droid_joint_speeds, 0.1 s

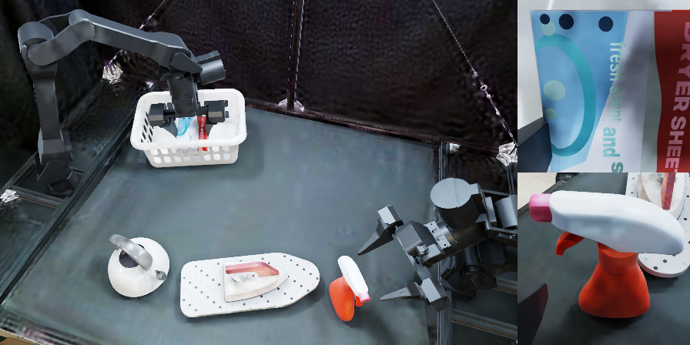R joints 15 12 13 -37 -23 -14, -80 -275 111, -44 73 -53, 86 51 -2, 86. L joints 32 107 74 -56 2 -67, 218 205 49, -2 -3 -100, 32 -95 2, 71. Camera -405 -153 745, 61 17 -78, 27 -96 0

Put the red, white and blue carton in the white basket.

[0.00, 0.00, 0.00, 0.00, 0.00, 0.00, 0.00, 0.01, 0.04, -0.05, 0.08, 0.00, 0.01, 0.22]
